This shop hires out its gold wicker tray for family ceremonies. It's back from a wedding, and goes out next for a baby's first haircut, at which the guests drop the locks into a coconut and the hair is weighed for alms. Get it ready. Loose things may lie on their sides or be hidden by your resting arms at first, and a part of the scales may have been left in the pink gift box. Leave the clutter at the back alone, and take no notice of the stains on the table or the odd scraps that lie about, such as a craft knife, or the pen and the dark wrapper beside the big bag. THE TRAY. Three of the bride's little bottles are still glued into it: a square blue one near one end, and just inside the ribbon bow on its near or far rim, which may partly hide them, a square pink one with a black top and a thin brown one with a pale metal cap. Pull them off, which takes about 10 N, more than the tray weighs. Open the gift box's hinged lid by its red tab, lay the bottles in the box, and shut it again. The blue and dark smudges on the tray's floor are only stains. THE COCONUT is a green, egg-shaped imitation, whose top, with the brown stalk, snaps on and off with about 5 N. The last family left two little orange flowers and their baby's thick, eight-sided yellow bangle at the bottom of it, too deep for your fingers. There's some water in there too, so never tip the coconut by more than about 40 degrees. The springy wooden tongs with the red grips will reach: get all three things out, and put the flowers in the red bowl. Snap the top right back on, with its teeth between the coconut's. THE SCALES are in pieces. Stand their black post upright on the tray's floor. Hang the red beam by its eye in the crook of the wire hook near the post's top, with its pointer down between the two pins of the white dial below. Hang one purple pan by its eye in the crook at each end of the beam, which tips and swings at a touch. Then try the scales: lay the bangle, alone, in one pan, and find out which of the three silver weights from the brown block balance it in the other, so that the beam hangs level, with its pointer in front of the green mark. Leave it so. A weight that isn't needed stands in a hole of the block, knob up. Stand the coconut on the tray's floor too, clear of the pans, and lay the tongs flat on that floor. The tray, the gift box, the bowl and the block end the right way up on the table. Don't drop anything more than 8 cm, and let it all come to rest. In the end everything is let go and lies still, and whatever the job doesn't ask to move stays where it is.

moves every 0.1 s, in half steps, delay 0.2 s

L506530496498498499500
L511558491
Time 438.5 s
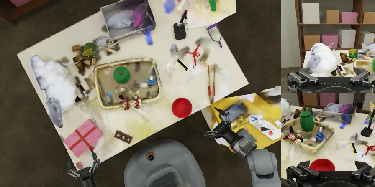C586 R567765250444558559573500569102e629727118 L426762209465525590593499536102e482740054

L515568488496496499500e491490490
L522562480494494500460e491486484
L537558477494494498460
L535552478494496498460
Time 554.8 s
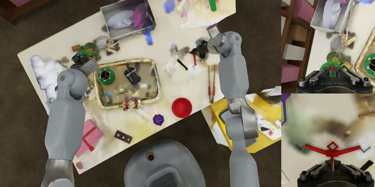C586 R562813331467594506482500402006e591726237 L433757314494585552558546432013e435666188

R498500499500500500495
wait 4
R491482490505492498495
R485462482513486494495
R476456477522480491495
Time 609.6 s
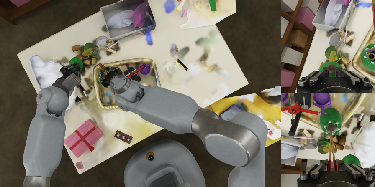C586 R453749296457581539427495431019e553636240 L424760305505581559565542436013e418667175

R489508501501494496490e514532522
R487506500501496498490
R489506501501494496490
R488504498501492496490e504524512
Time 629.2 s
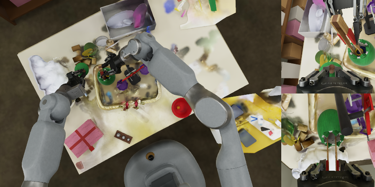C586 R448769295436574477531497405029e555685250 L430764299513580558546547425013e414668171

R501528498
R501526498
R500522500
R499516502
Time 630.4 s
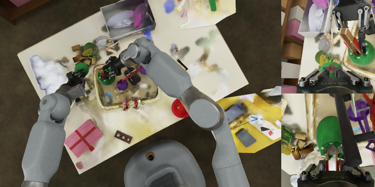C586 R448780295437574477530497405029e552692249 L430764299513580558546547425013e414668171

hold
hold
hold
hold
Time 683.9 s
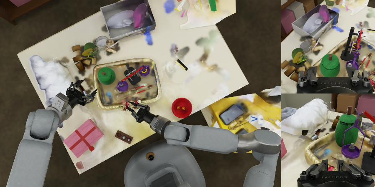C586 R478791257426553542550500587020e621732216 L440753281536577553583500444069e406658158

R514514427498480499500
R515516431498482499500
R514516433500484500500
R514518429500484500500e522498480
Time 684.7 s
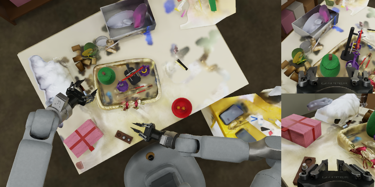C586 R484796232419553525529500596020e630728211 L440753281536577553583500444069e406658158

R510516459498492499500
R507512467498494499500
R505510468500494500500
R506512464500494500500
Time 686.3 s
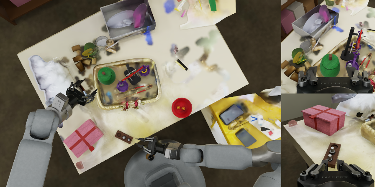C586 R488802212416553514516500599020e633728207 L440753281536577553583500444069e406658158

R499500496
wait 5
R485510499
R475518500
R474520502500504500500
R484514503
R487512500
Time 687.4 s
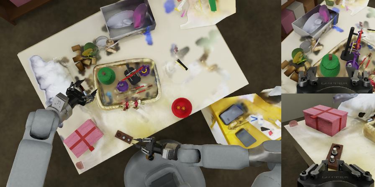C586 R485804212416553514516500599020e631730207 L440753281536577553583500444069e406658158

R490512503
R488510504
R490508505
R490508505
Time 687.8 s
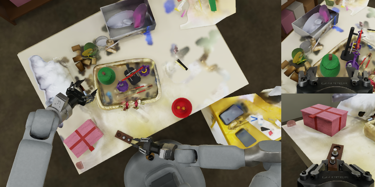C586 R482806212416553515517500598020e629733206 L440753281536577553583500444069e406658158

R490510503
R490508503
R495504502500500500480
R499502504500500500480
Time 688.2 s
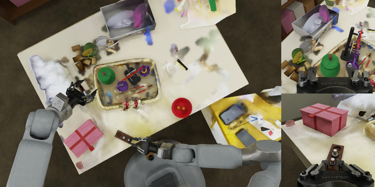C586 R480808212416553515517500598020e627735206 L440753281536577553583500444069e406658158

R499502502500500500489
R499502502500500500492
R499502502501500498492
R501502503501500498492
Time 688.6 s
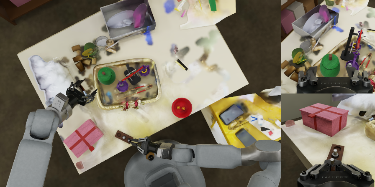C586 R480808212416552515517500598009e626735206 L440753281536577553583500444069e406658158

hold
hold
hold
hold
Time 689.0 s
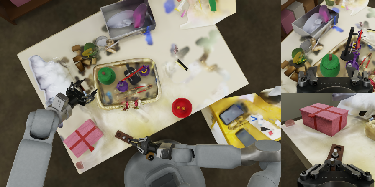C586 R479808212416553515517500598009e627735207 L440753281536577553583500444069e406658158

R503474510500502500492
R507448517500504500492
R503438541501512503492
R499450559501518503492
R501458566501520503492
R500472544499514502492e504506489
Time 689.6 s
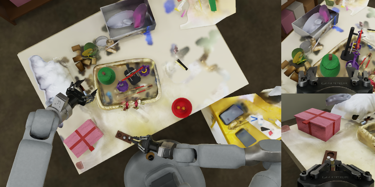C586 R481799220418553521525500597009e629733207 L440753281536577553583500444069e406658158

R496474543500514500492e496512488
R490470554500518500492
R484460566501520503492
R488470547501512503492
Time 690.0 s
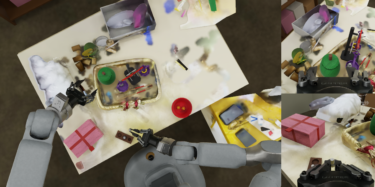C586 R481794230422554531537500593009e628734206 L440753281536577553583500444069e406658158

R488476547501512503492
R489478562499518502492
R486474573499522502492
R491482550502514501492
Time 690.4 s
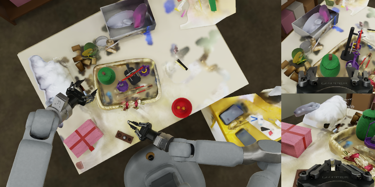C586 R479790241425553540547500588009e625737206 L440753281536577553583500444069e406658158

R491488550501514503492
R494494566500520500492
R492492573500522500492
R493492552499514502492
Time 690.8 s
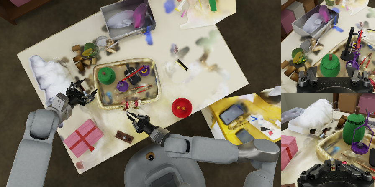C586 R478788251430553547556500583009e620740206 L440753281536577553583500444069e406658158

R496500543499512502492
R500504542500512500492
R498504537500510500492e484500516
R499502534502508501492e488496517
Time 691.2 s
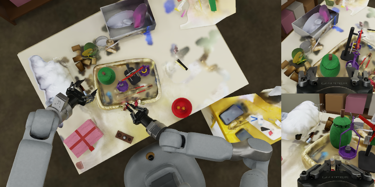C586 R477788262436553555565500576009e615743207 L440753281536577553583500444069e406658158

R500502525502506501492
R501504517
R499502515499504502492
R499500516499506502492
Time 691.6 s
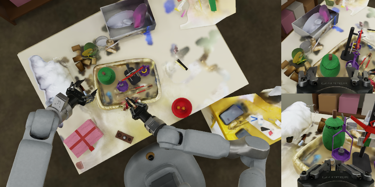C586 R477789267438553558568499573009e612743209 L440753281536577553583500444069e406658158

R499500515e491496514
R497498514500504500492e494492517
R501500515
R497500508
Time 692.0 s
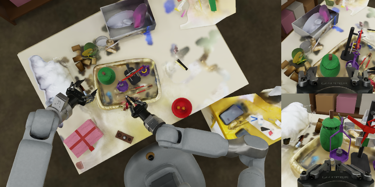C586 R477789270440553560571500571009e611743210 L440753281536577553583500444069e406658158

hold
hold
hold
hold
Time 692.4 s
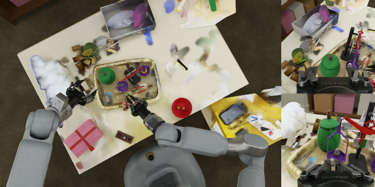C586 R477789271440553560571500570009e610743212 L440753281536577553583500444069e406658158

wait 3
R489506513
R480512529
R477514537500502500492
R477514537
R482516528
R489520520
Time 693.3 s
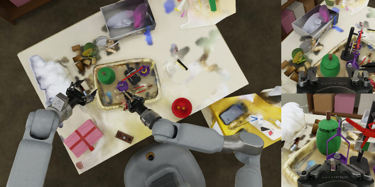C586 R472791277440553560571500570009e606744213 L440753281536577553583500444069e406658158

R497524509
R501526504
R503524503
R504522501
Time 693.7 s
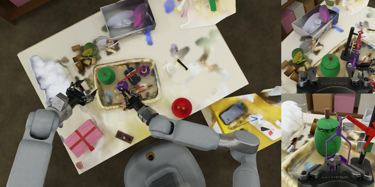C586 R471795280440553561571500570009e603744214 L440753281536577553583500444069e406658158

R504520499
R504522499
R503516499500500500514
R503508499500500500512
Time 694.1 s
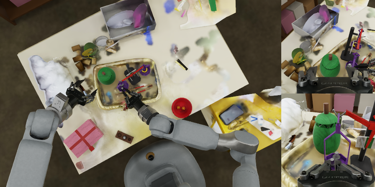C586 R471799280440553561572500570009e603745213 L440753281536577553583500444069e406658158

R501502498500500500510
hold
hold
hold
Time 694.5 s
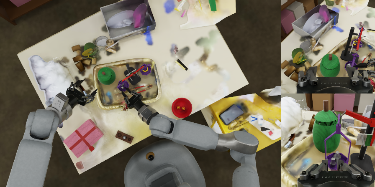C586 R471800280440553561572501570019e603745213 L440753281536577553583500444069e406658158

hold
R510488491
R518476483
R522468480
